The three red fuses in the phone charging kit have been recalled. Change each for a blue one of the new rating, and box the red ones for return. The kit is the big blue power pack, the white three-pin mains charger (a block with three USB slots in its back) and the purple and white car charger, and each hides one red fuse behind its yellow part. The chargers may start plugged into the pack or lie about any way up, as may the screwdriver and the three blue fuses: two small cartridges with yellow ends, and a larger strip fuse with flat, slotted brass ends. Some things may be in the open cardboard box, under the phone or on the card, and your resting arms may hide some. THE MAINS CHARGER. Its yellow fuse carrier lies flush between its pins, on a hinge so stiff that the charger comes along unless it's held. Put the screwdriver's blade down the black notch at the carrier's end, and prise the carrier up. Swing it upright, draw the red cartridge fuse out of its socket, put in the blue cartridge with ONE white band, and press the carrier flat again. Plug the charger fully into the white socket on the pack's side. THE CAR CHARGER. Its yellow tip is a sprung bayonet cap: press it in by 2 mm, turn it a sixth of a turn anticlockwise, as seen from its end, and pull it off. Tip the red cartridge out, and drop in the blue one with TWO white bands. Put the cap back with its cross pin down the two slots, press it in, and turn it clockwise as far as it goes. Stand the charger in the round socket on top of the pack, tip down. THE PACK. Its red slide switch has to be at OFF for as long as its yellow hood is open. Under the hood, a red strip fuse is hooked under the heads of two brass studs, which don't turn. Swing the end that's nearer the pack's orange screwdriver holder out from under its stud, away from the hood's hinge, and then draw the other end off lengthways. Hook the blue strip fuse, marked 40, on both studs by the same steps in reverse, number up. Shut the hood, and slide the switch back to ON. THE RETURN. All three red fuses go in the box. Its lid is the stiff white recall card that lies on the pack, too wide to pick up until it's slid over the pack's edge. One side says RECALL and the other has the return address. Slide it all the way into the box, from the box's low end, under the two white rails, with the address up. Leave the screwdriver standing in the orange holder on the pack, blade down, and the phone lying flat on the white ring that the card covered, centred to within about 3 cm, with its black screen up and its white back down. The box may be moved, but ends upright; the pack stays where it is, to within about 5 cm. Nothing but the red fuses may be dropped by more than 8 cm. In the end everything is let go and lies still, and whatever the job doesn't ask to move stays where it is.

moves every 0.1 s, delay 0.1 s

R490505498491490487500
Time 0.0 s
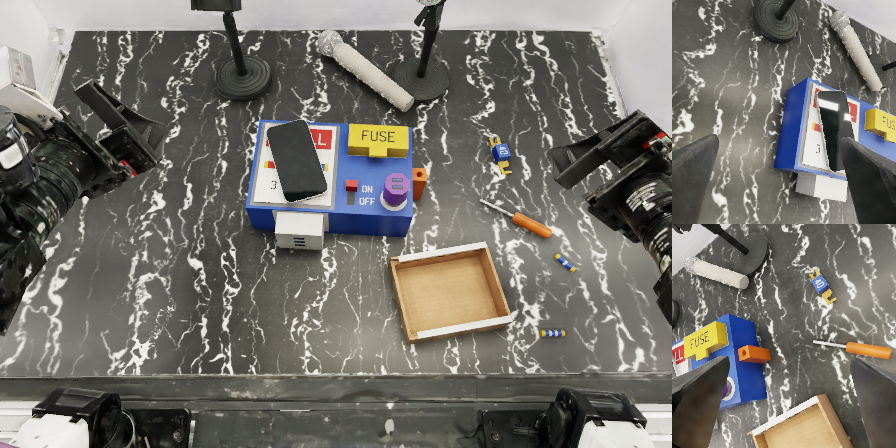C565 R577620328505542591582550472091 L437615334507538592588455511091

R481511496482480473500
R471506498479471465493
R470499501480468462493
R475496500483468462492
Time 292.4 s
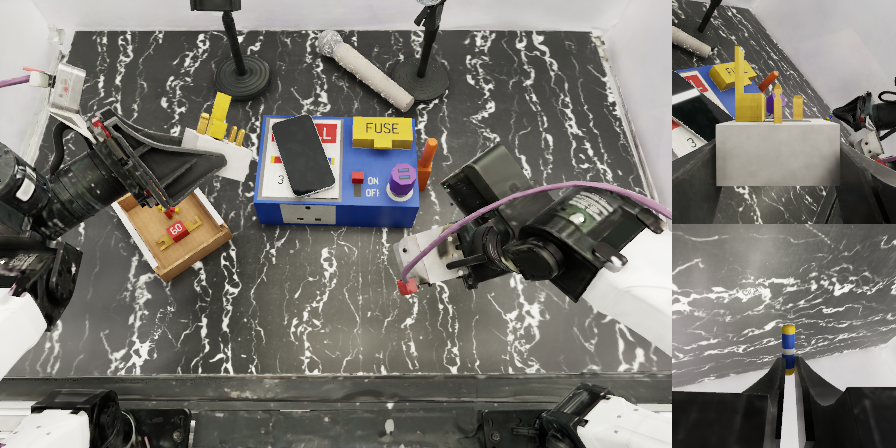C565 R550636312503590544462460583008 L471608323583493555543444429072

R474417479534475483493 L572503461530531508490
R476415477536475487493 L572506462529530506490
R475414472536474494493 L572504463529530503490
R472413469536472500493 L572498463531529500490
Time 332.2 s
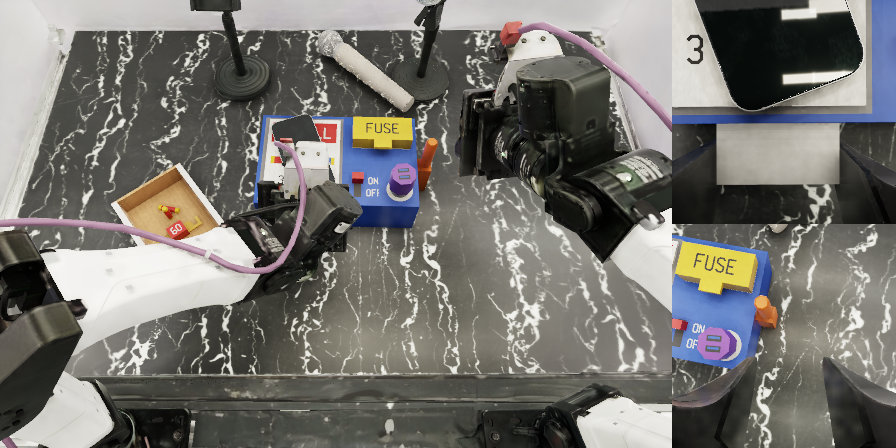C565 R547624341488558581599500515050 L490664332504563578600498496086

L485488476493499507500
L481474471490496508500
L481457472488493506500
L485454499487486503500
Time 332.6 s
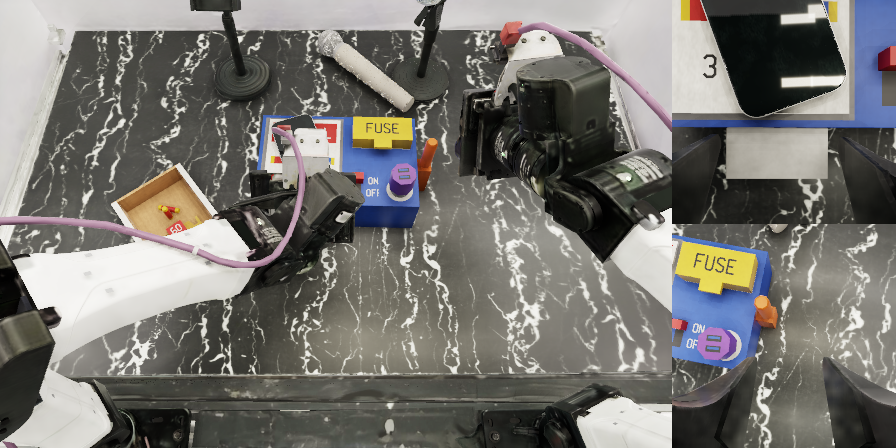C565 R547624341488558581599500515050 L490653332502563578600498499088

L482465521484479502500
L477491536481477504500
L473519541478476506500
L475535520478483508500
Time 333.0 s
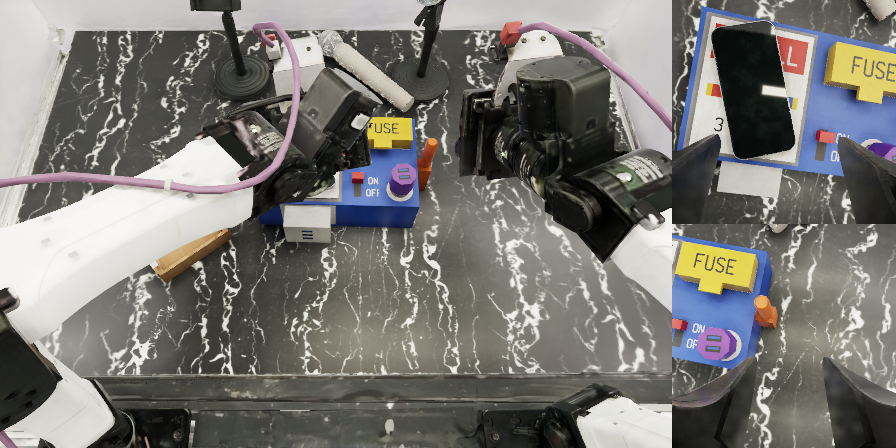C565 R547624341488558581599500515050 L491634351492564577597488520088

L483534502480490506500
L488527485483495505500
L491521479486498504500
L493521478487499504500
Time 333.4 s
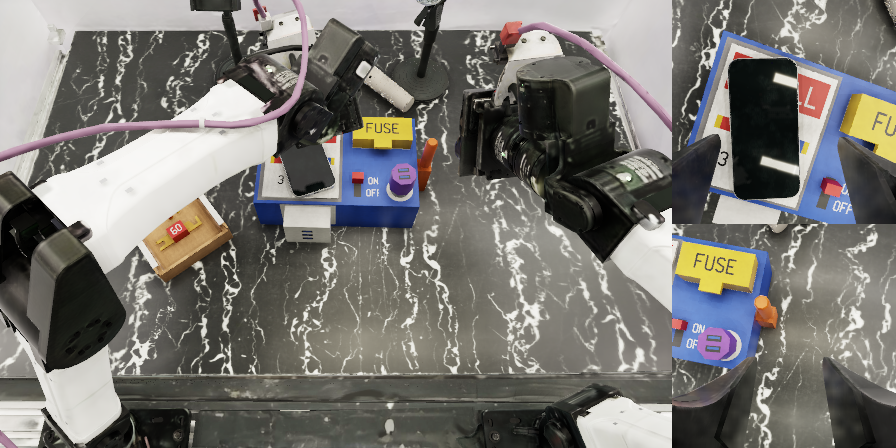C565 R547624341488558581599500515050 L489637357485569571595491529088

L492524478488500505500
L493523478488500505500
L493523479489500504500
L493522480489500504500
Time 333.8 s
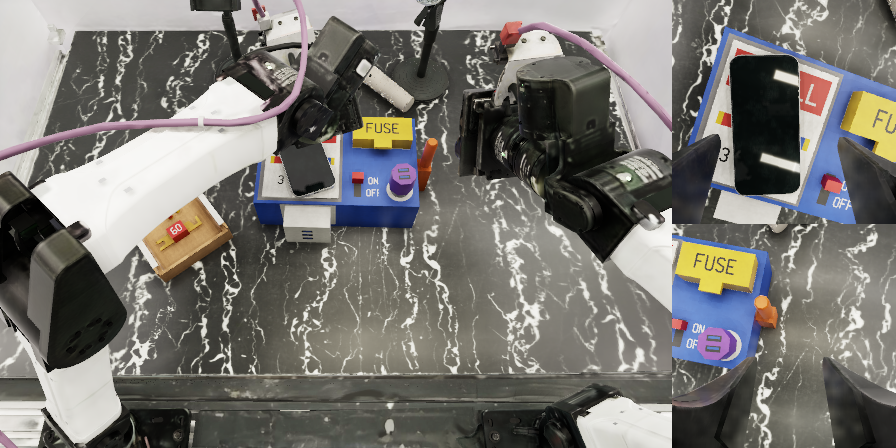C565 R547624341488558581599500515050 L488638356485570569595492529088

L493519484491500504500
L493516487493500505500
L494512490495500504500
L496506495497500502500
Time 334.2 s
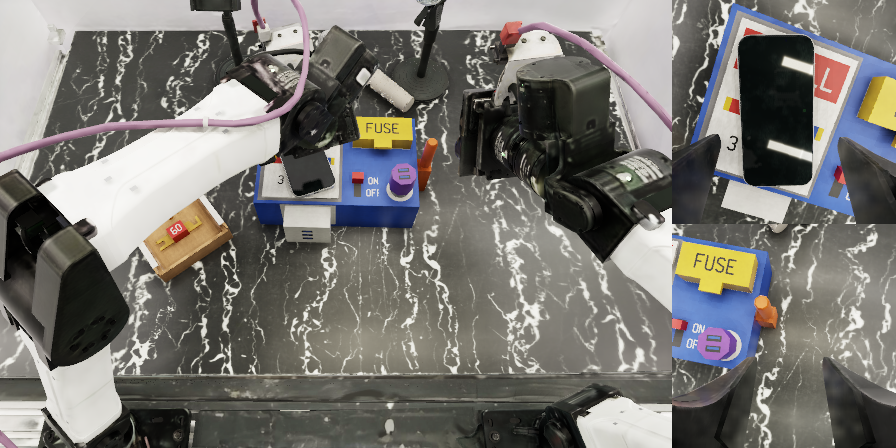C565 R547624341488558581599500515050 L486642352482575564595497530088

L499501498
L501498501
L501497502
L501497502
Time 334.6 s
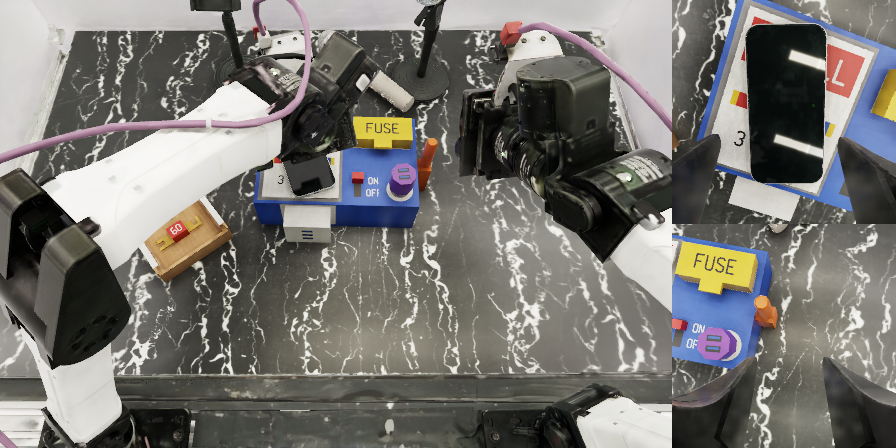C565 R547624341488558581599500515050 L486643352482576563595498530088

L501497502
L501497502
L501497502
L501497502
L501497502
L501498502
L501498502
L501498502
L501498501
L501498501
L504505508502500498500
L506513515502500496500
L503523516501500496500
L499533513499500498500
L494533509
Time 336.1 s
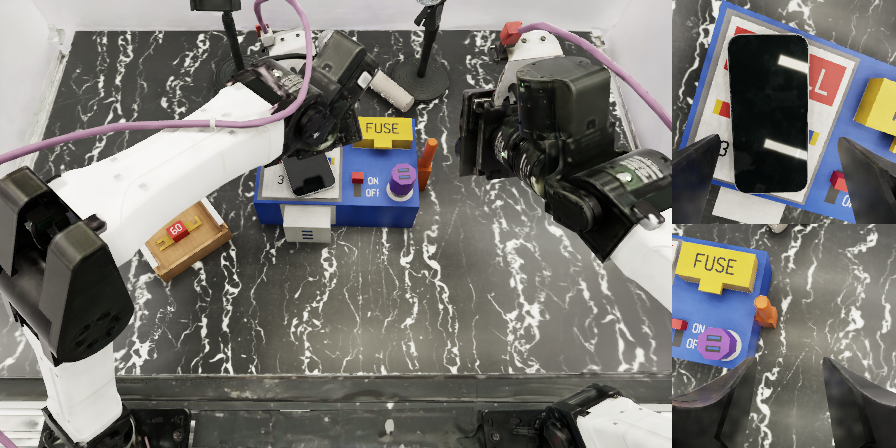C565 R547624341488558581599500515050 L488646355485575565595493530088

L495526506
L497518505498501501500
L497515503
L496514501498501502500
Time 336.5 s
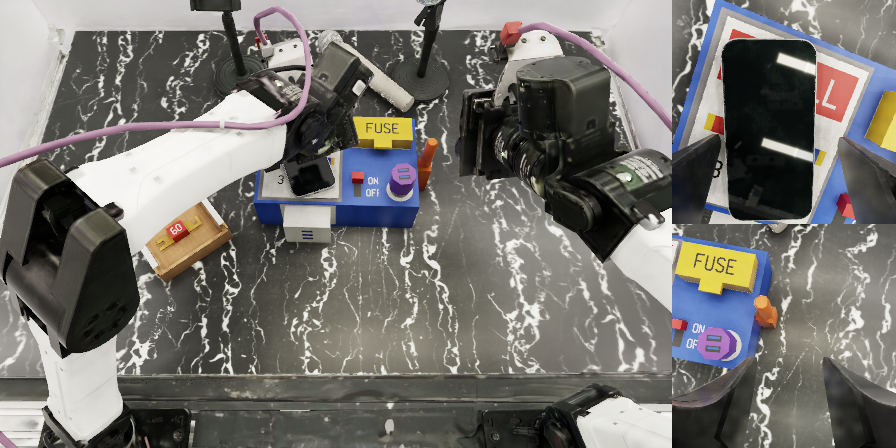C565 R547624341488558581599500515050 L488650357485575564595492531088

L495513500497501503500
L494512499497501503500
L494511499497501503500
L495509499497501503500
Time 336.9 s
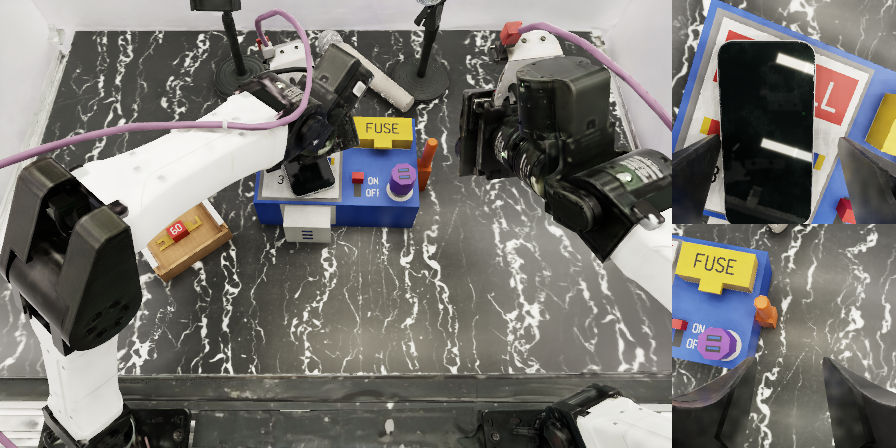C565 R547624341488558581599500515050 L488652357485575564595493531088

L495509499498501502500
L495508499498500502460
L496506498498500502460
L499503499499500501460
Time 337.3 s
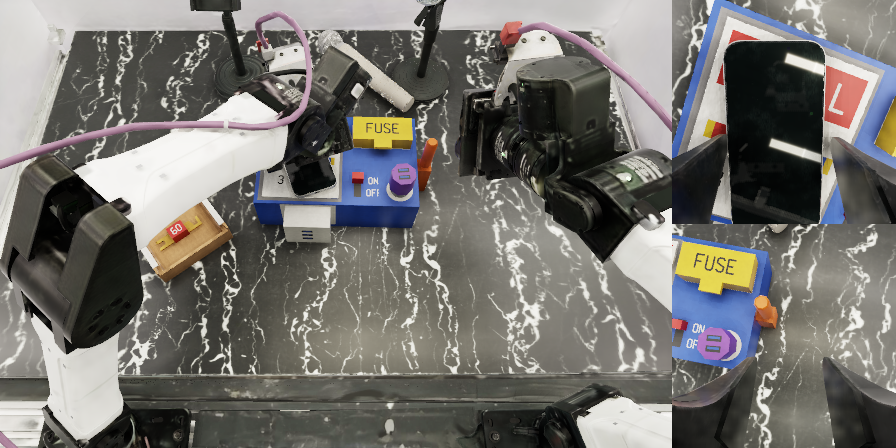C565 R547624341488558581599500515050 L487653357484576563595494531070

L499502499499500501460
L499502499499500501460
L499503499499500501460
L499502499
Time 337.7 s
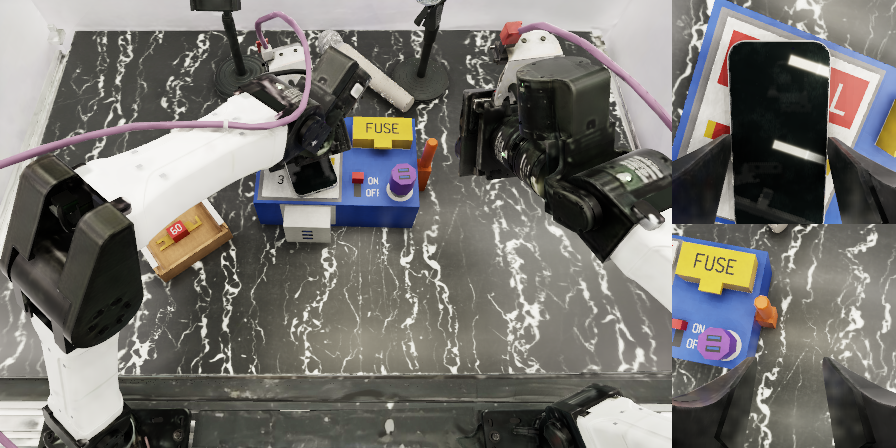C565 R547624341488558581599500515050 L487653357484576563595495531071

L499502499
L499502499
L499502499
L499502499
L499502499
L499502499
L499502499
R491499508501503500500 L496498495498500502490
R482499515502505501500 L493494491496500503490
R465499527502507501500 L498477496498502502490
R451498535502507501500 L502461501500504500490
R444495541503508501500 L487457508502504499490
R444494542503509501500 L472456517505503496490
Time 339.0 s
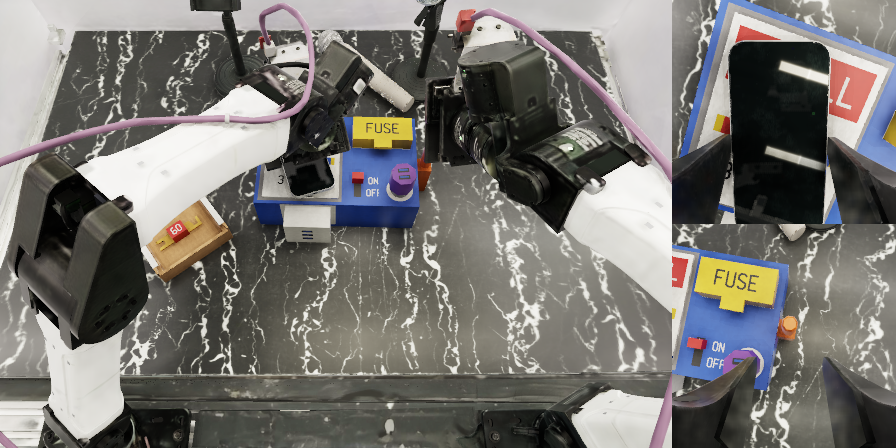C565 R532626349490560580599499513050 L486651356483578560596500528071

R448495540503510501500 L452463522506501495490
R450497537502510500500 L440464523507501495490
R451499536501510499500 L439463523510502494490
R450501536501510499500 L446462526512503493490
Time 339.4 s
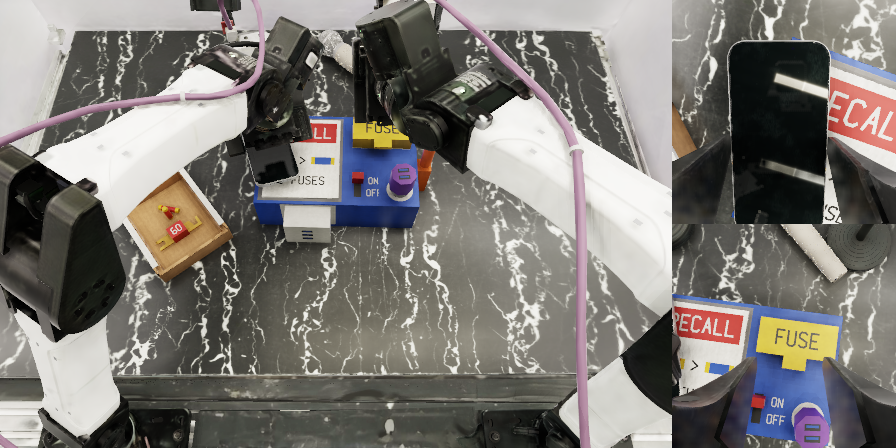C565 R512625363493557582600501509050 L465651361479581554595504531071

R448505538503509501500 L451463529514504493490
R447510539504509502500 L452464532515504493490
R457530532503508501500 L453470533515504494490
R466546525502507500500 L455475533516504495490
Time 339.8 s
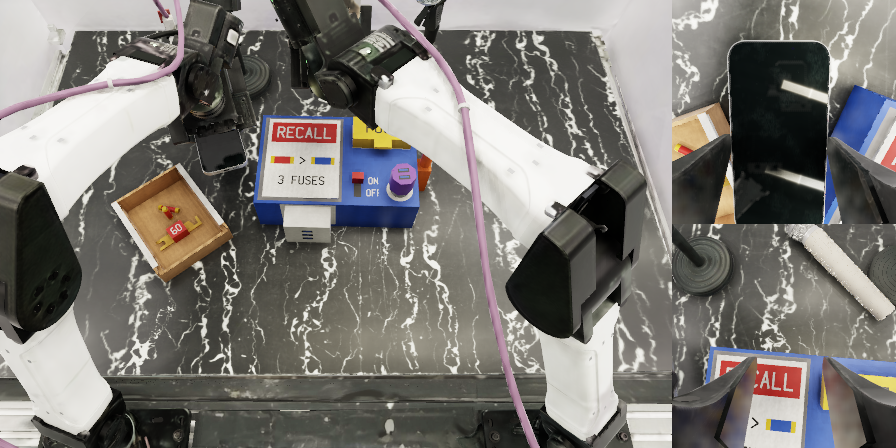C565 R492626377494552585600505504050 L446652366480582553595502532071

R484561511499506497500 L460482532516504495490
R491561507499505497500 L464489531515504496490
R495542505501504498500 L470492528514503496490
R497530504502504499500 L473496528513502497490
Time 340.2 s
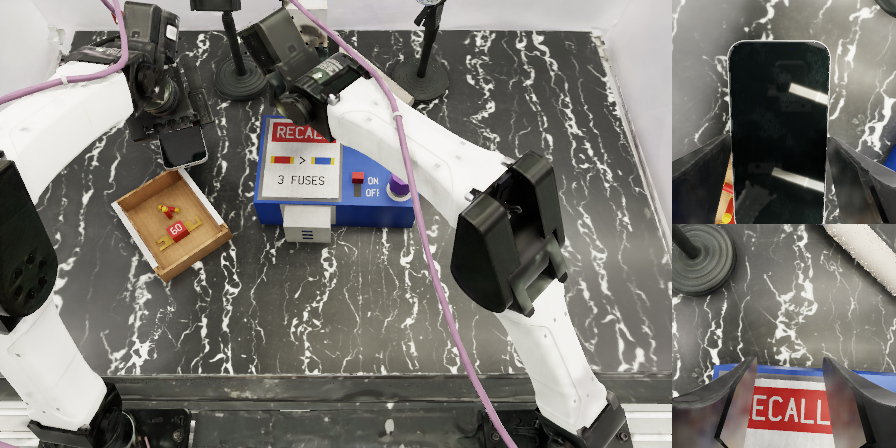C565 R488645379499556583600501501050 L430657370481582555595500532071

R498518502502503499500 L483497524512502498490
R500511501502503499500 L491496521510502498490
R501509499501503499500 L499488518511503498490
R502509499501503499500 L504480518512502498490
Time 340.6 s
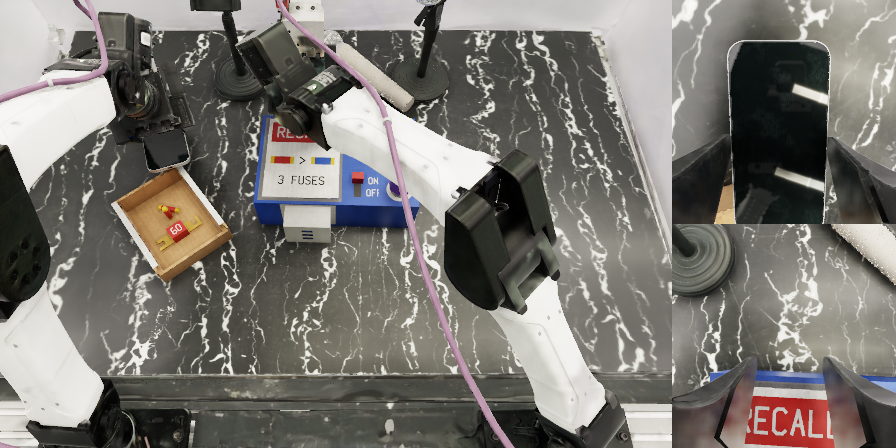C565 R487647380499554584600502501050 L424662372481582554595501532071

R502510498500503498500 L504477518512502498490
R503510498500502498500 L504477516512501498490
R502510498 L504477515511501498490
R502508498 L504477516512501498490
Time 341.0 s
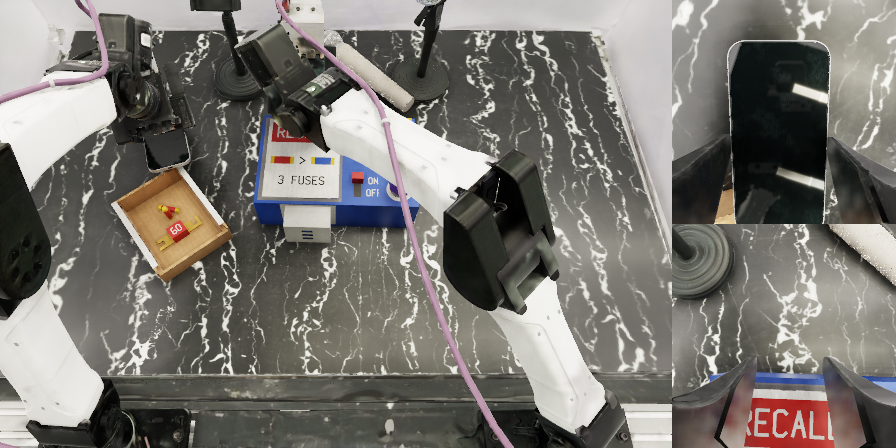C565 R487649380500554584600501499050 L424662372482581555595500531071

R501503500 L503477514511500498490
L502479512510500498490
L502479509508500499490
L501482506506500499490
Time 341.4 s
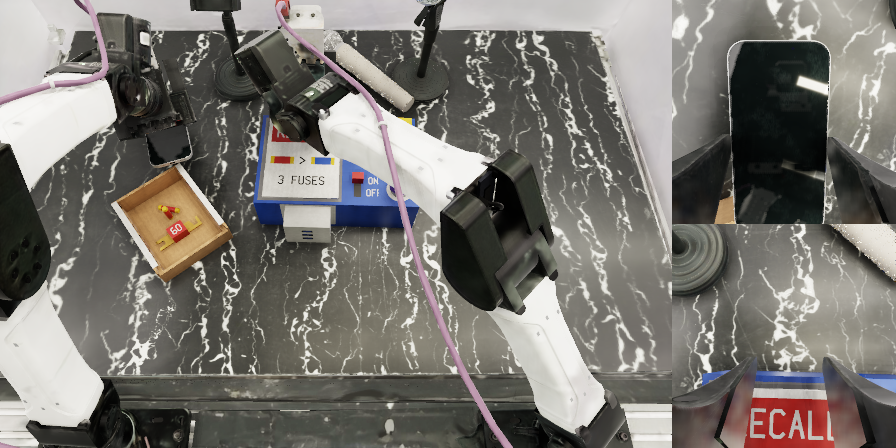C565 R487650380501554584600500498050 L425660375483578560595497531071

L500488504504500499490
L500495501
hold
L499504498
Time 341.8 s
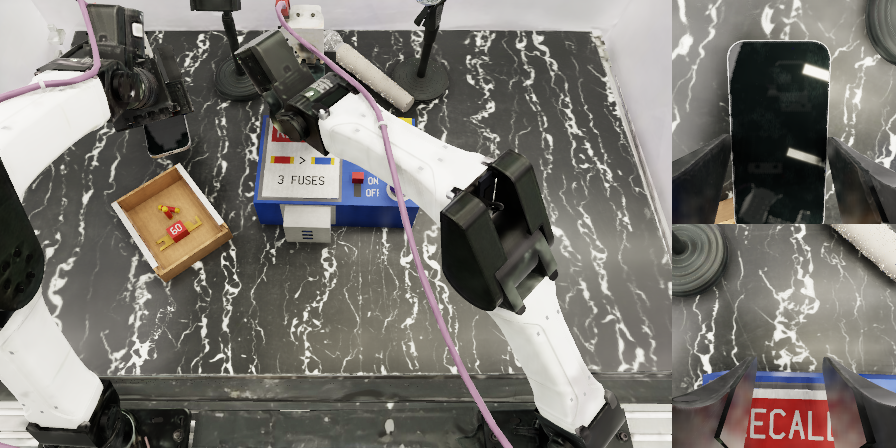C565 R487650380501554584600500498050 L425656376484575564595495530071

L499504498
L499504498
L500504498
L500503498
L500504498
L500503498
L500504498
L500503498
L500503498
L500503499
L500503499
R499504498501501501500 L500502499
R499509497 L500502500
R499516494 L500502500
R500517491500501500500
R499508493
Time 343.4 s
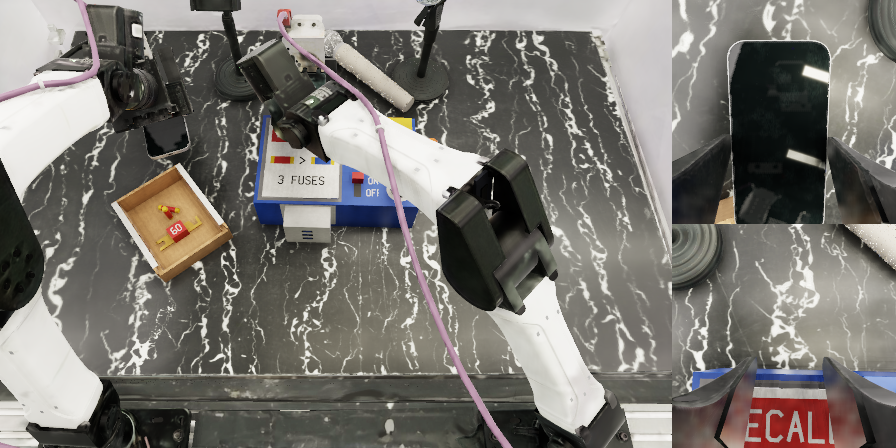C565 R488655379502555583600499498050 L425656376484576563595495530071

R498499495
R499498494
R499497494500500500500
R498498489
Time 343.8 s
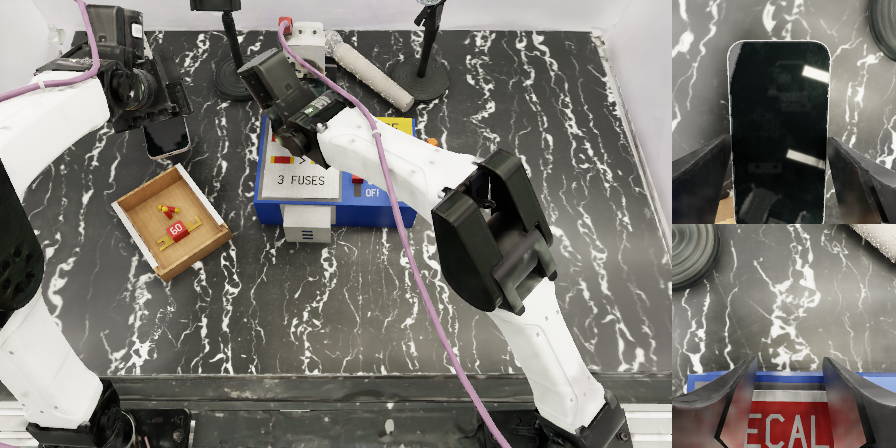C565 R488656379503553584600500497050 L425656376484576563595495530071

R498498484
R498501476
R499503469
R498504462496499499500
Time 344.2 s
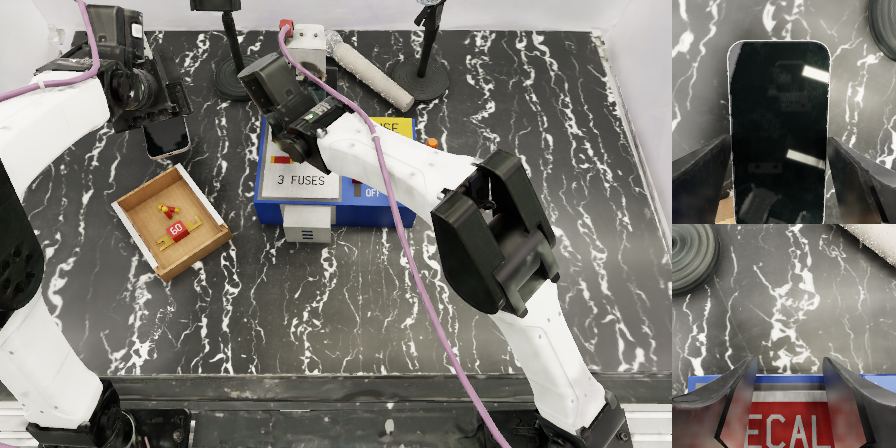C565 R488655378503549587600502495050 L425656376484576563595495530071

R497506458494498498500
R498508459494498498500
R501508462494499498500
R504509463494499498500
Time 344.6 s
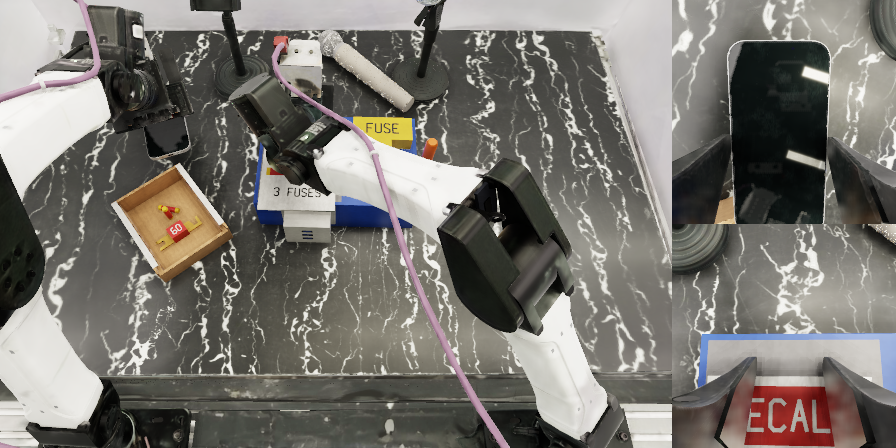C565 R486654369502550587600502496050 L425657376484576563595495530071

R504510463494499497500
R504508465494499497500
R503506467494498497500
R504506474494499497500
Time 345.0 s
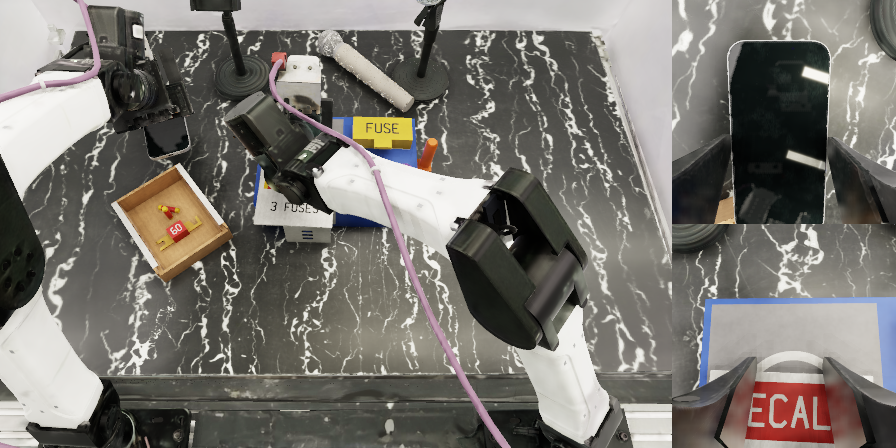C565 R485654362502550587600502496050 L425657376484576563595495530071

R505506480494499497500
R506506484494499497500
R506506486494499497500
R506506486494499497500
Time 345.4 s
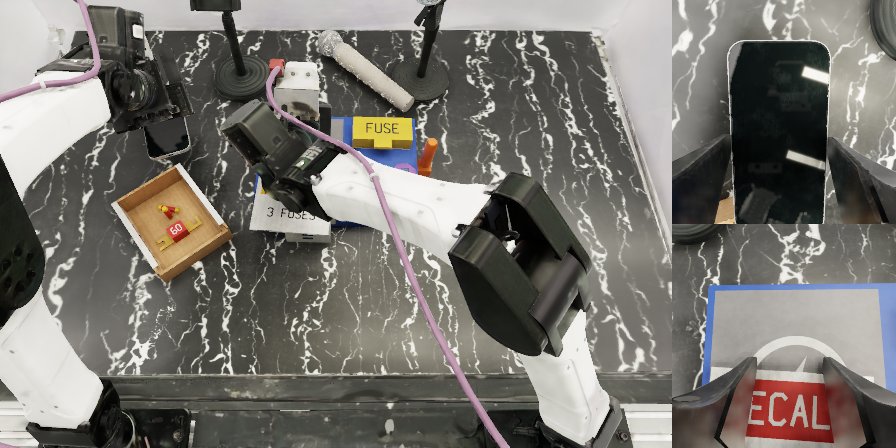C565 R485654361502550587600502496050 L425657376484576563595495530071

R506506486494499497500
R506506487495498497500
R505506490495498497500
R504506493496498497500
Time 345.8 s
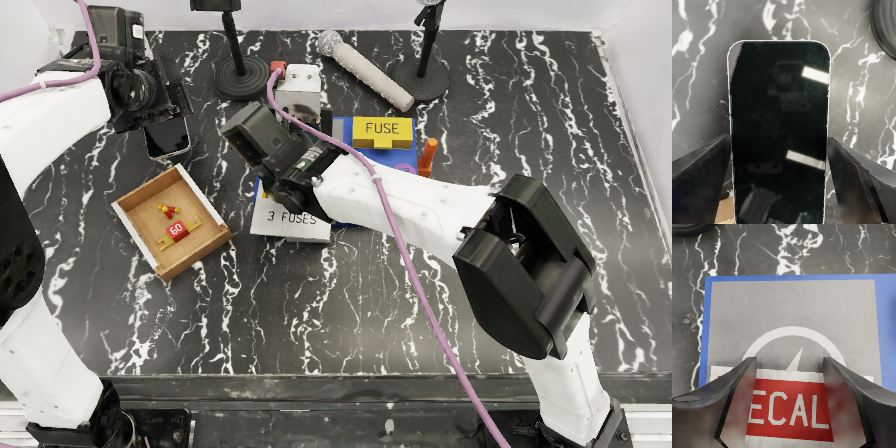C565 R486654358502552585600502496050 L425657376484576563595495530071

R502506497497499497500
R502505498498499498500
R501505499
R501504499
R501504499
R501504499
R501504499
R505504502498500496500
R509503505496500494500
R507481508499498493500
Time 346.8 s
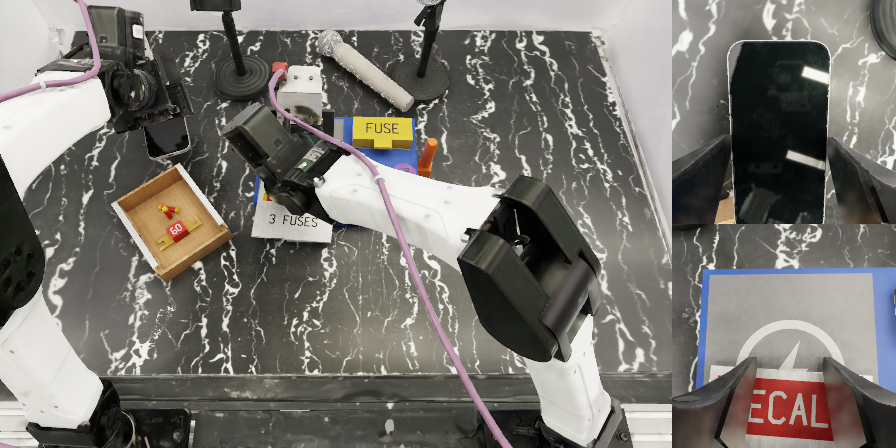C565 R486654357502554584600501497050 L425657376484576563595495530071

R503461511503496492500
R498444502510490486480
R493428494518484483480
R490429482524480479485
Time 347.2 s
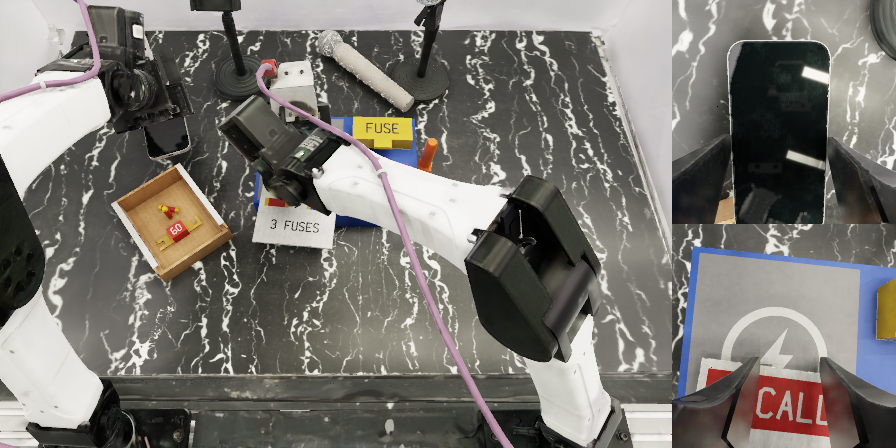C565 R489652355503558581598483508032 L425657376484576563595495530071

R489430471528477476500
R489439468531478475500
R491447470532479474500
R494453471533482473500
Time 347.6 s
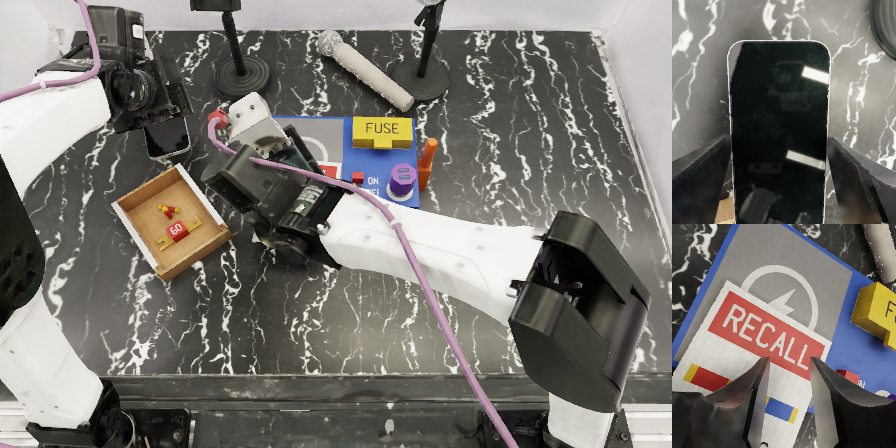C565 R487645338492548587580451535031 L425657376484576563595495530071

R494453469534484473500
R492449466535487475500
R491447462535489477500
R492449459534491479500
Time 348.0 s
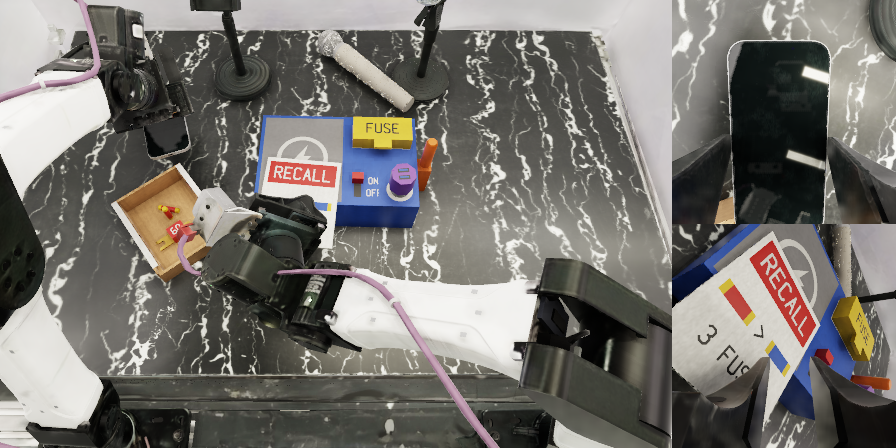C565 R485645323482534592541417538031 L425657376484576563595495530071

R494454457533493481500
R495474459531494483500
R496494461529495483500
R497526479523497483500
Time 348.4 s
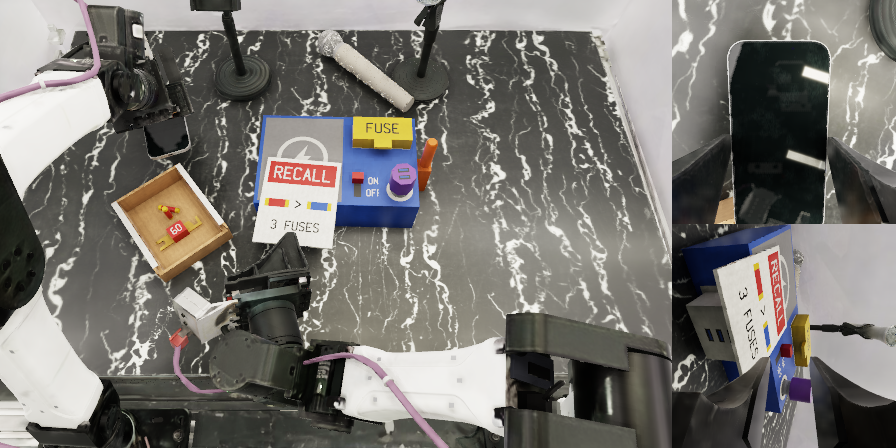C565 R481644308470517594505402519031 L425657376484576563595495530071

R499551493519499481500
R499533515513503491500
R498503530510506504500
R496472532507507516500
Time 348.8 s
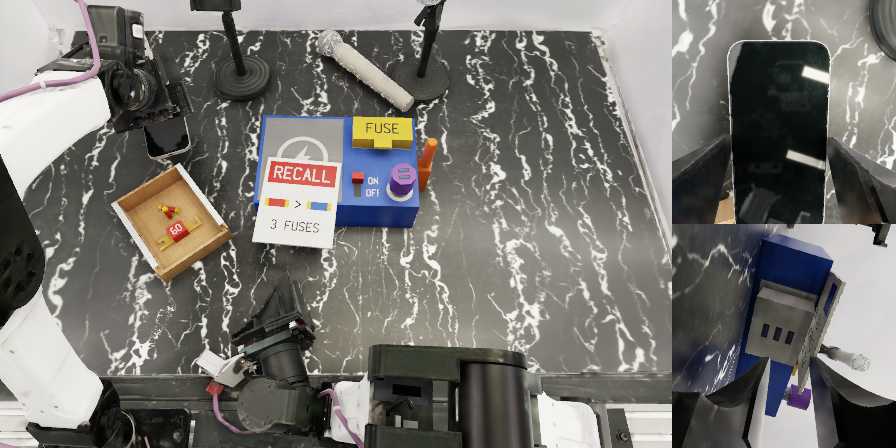C565 R481665305468515594473404506031 L425657376484576563595495530071

R494469530506507519500
R493476517505504517500
R493480509504503516500
R494482505503503515500
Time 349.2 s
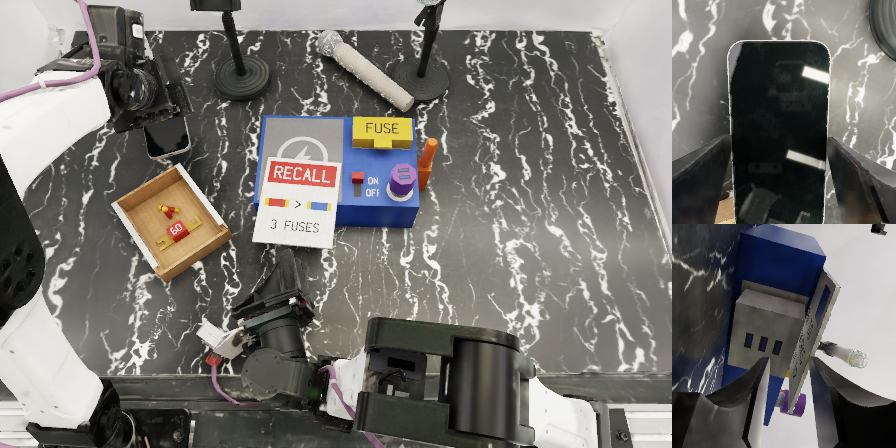C565 R481662312471512595475403505031 L425657376484576563595495530071

R495481505503503516500
R495481505503503516500
R495481505503503516500
R495482504503503515500
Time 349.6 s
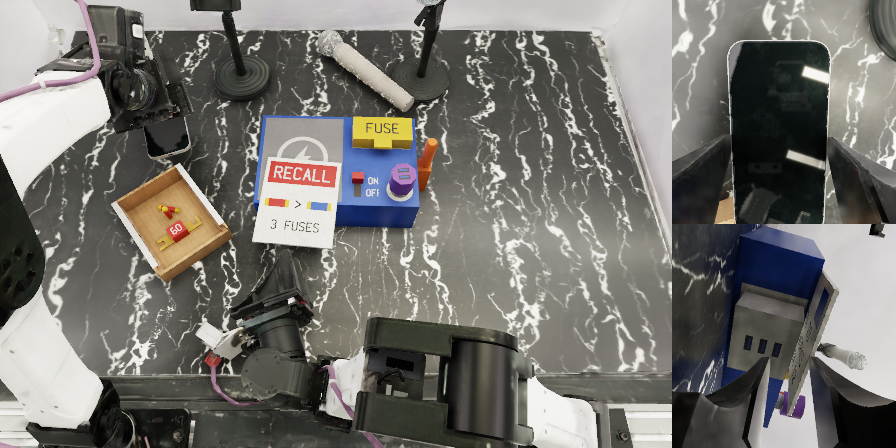C565 R480661312471511595478403504031 L425657376484576563595495530071

R498485503503503513500
R502490502502503510500
R504494501501502507500
R504495501501502504500
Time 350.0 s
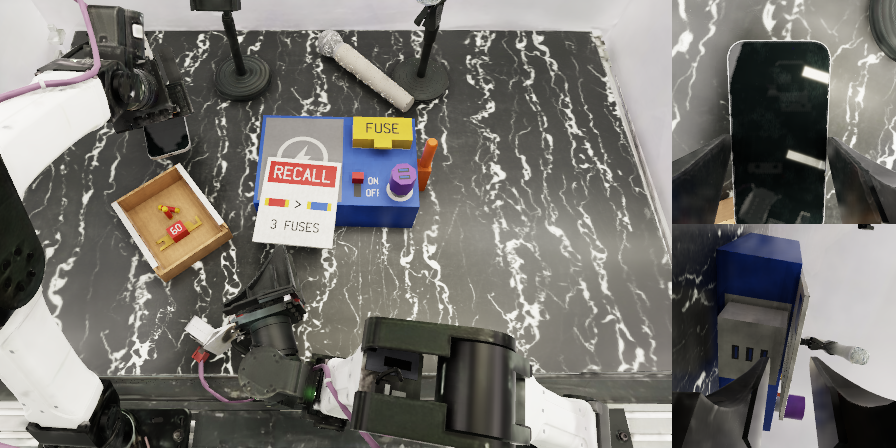C565 R478658313471507596487401503031 L425657376484576563595495530071

R503497501
R502499501
hold
hold
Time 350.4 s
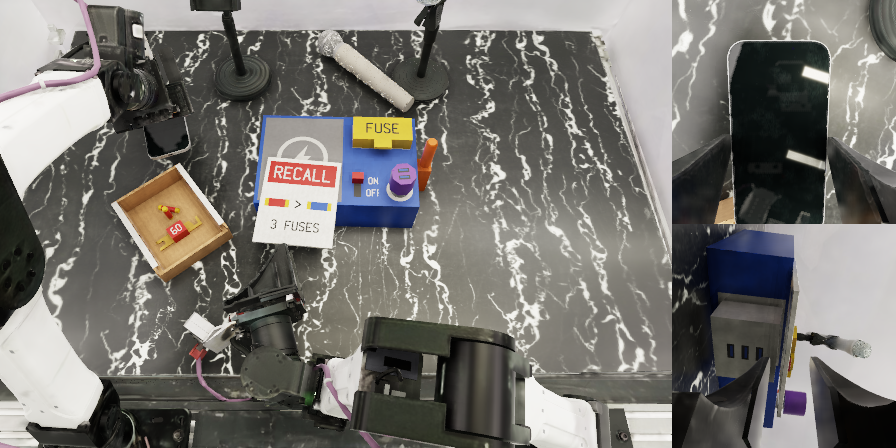C565 R479657313472505596490401502031 L425657376484576563595495530071

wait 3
R497502508
R494503516498500498500
R493502524498501499500
R490501526499501500500
R490502517
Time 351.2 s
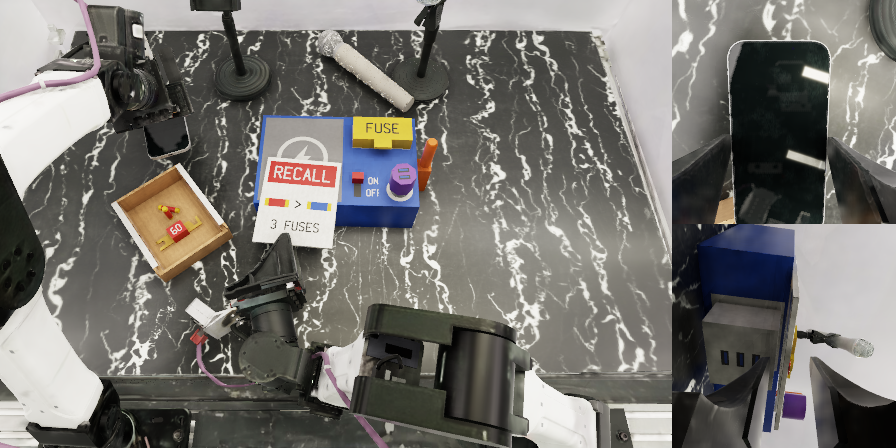C565 R479656320476505597490401503031 L425657376484576563595495530071

R491505507499497499500
R492504500499496499500
R492503498499496499500
R493502498499497499500
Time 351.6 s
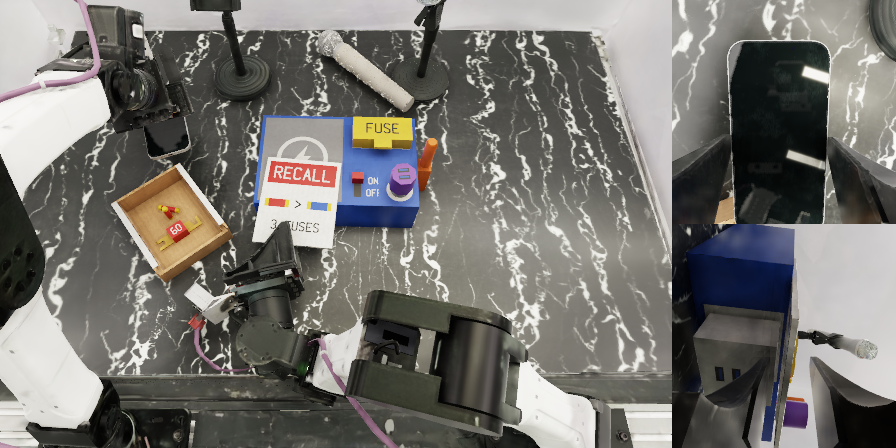C565 R479657322477505597490401503031 L425657376484576563595495530071

R493502498499497499500
R494502498499497499470
R495501499499498500470
R496500500499499501481
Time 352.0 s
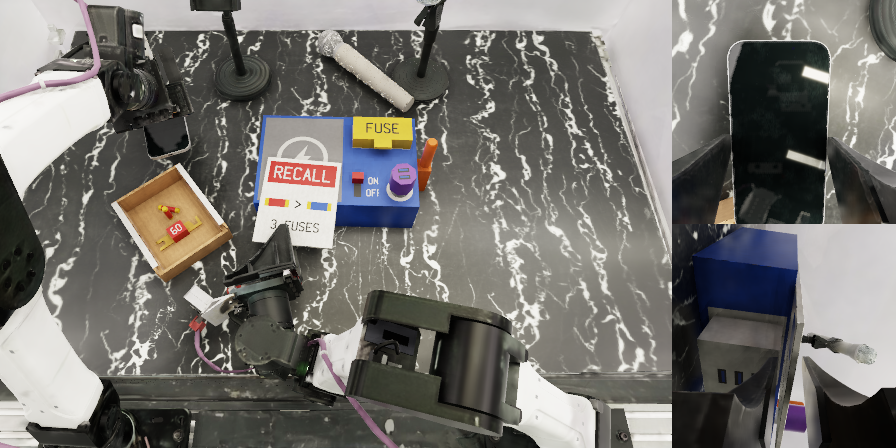C565 R478656322476505597490401503004 L425657376484576563595495530071

R499503499
R500504499
R500504499
R501504500499500497498
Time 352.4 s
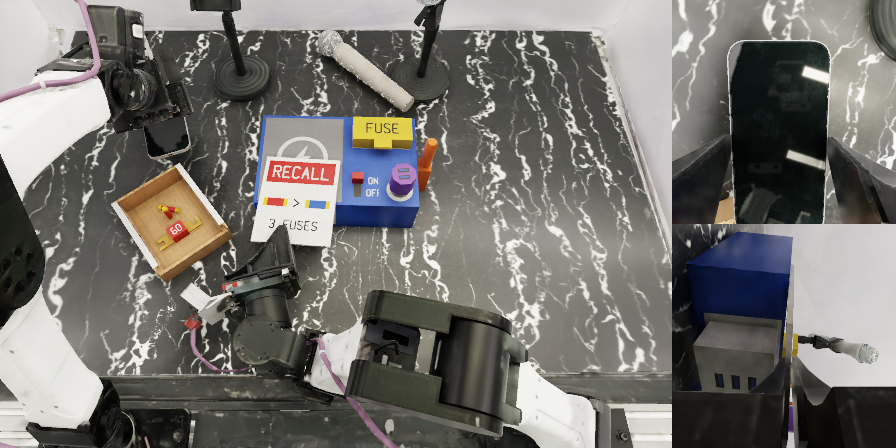C565 R478656322476505597492400503003 L425657376484576563595495530071

R501504500499499496498
R501499500499499497498
R501494500
R500495499
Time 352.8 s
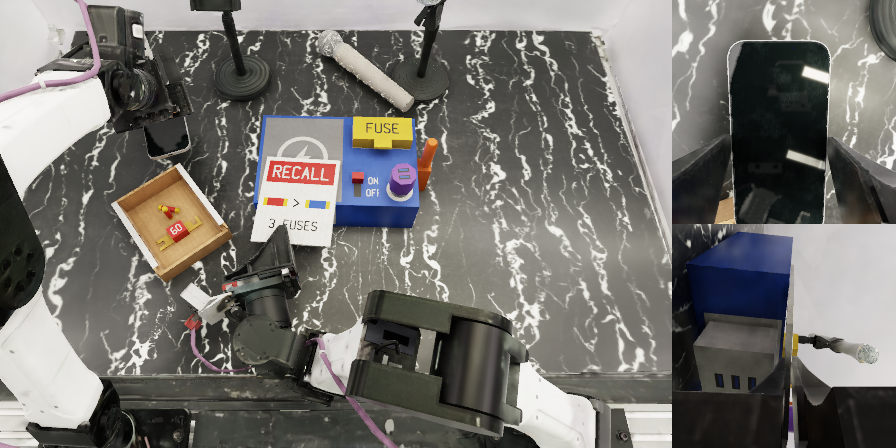C565 R478656322476506597491400504003 L425657376484576563595495530071

R500496499
R500496499
R501496499
R501496499
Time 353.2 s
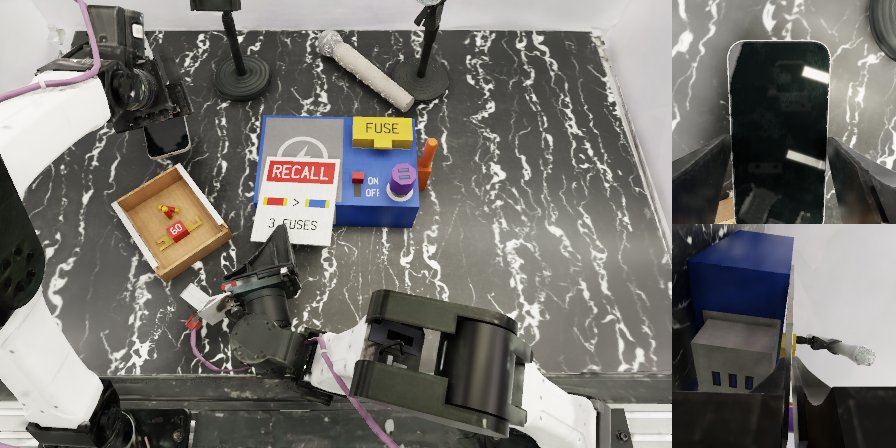C565 R478656322476507597489401504003 L425657376484576563595495530071

R501497499
R501497499
R501497500
R500497500
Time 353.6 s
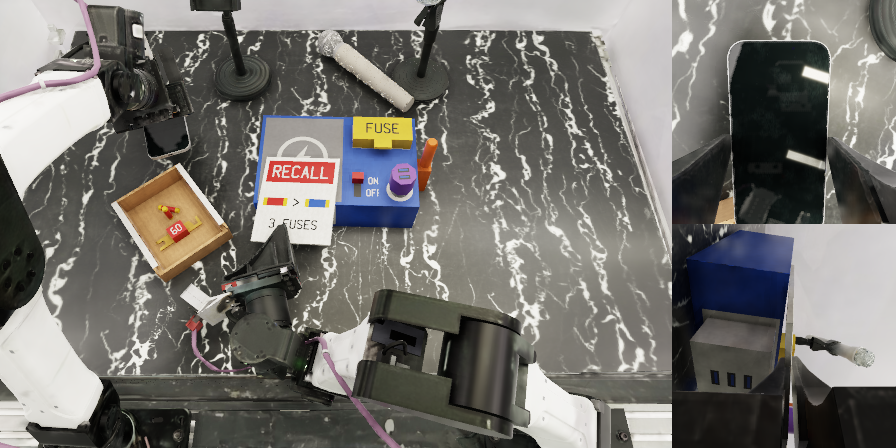C565 R478656322475508596488401505003 L425657376484576563595495530071

R500498500
R500498500
R500498500
R500498500
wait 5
R500498499499501501498
R501497499497501501498
R501478498494501510498
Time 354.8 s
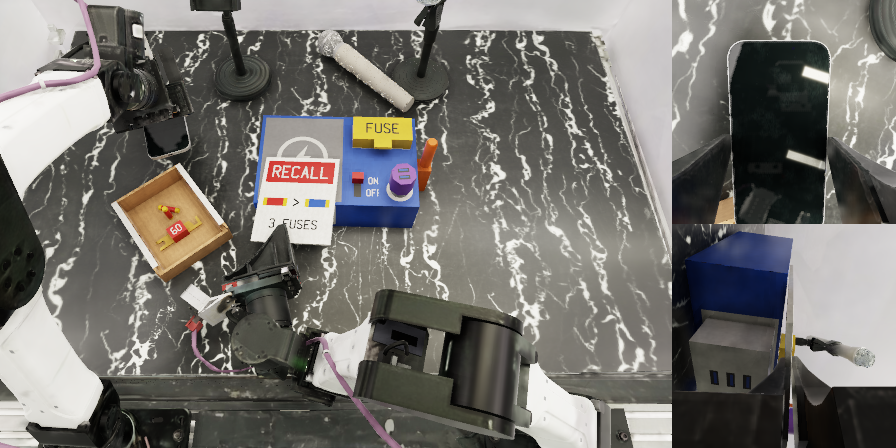C565 R478655322475508596490401505003 L425657376484576563595495530071

R502460497492502519498
R502440496490503531498
R502430495488505540498
R501432493487505545498
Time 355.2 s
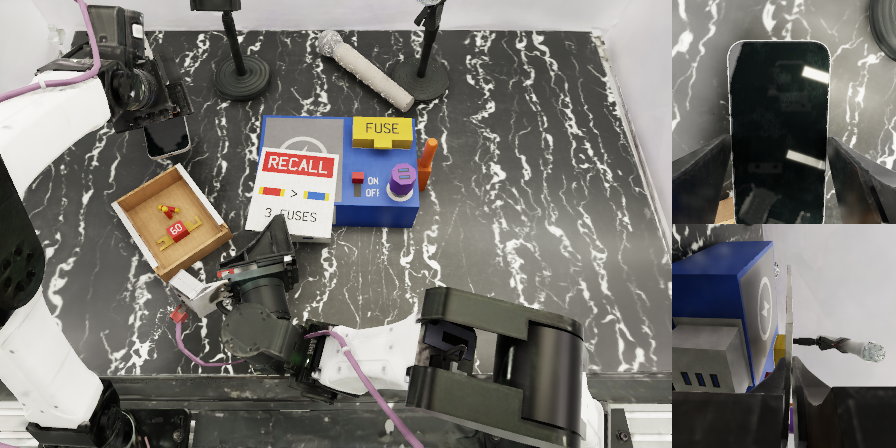C565 R478640321473509596515402513003 L425657376484576563595495530071

R498437491486506548498
R496447487486506548498
R496456483485506548498
R497467479485506548498
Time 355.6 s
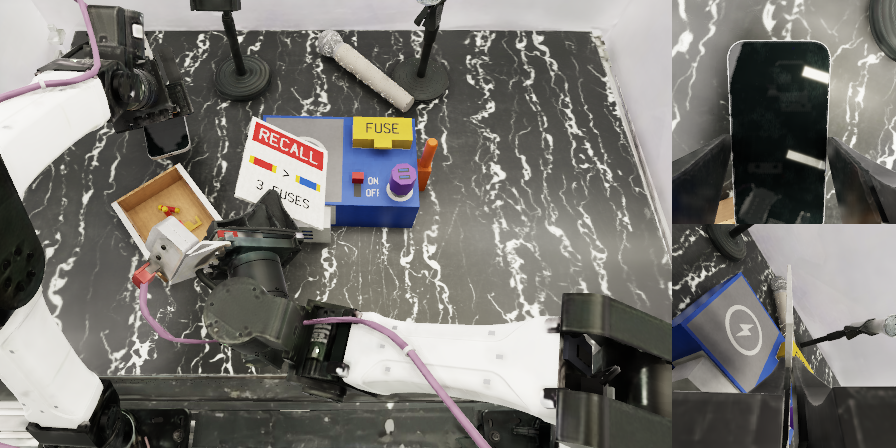C565 R477620318471508595560424524003 L425657376484576563595495530071

R499473476485507549498
R500480472485508550498 L500502495497499501490
R500484470485509550498 L501505490495499501490
R499487468486509552498 L506487490496499501490
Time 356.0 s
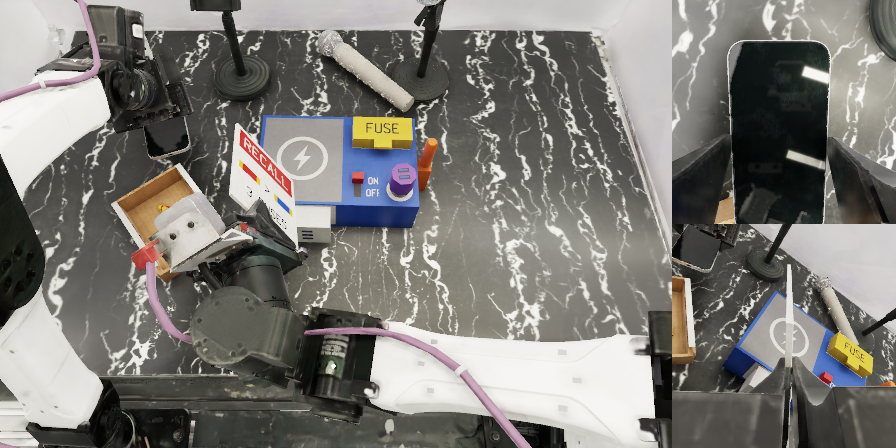C565 R476615309469510595587464532003 L425657376484576562595495530071

R499489468486509553498 L511469490498499501490
R499493470486509554498 L525460489501500501490
R501501472485509553498 L540457487503503501490
R502512477485509552498 L555468478502506502490
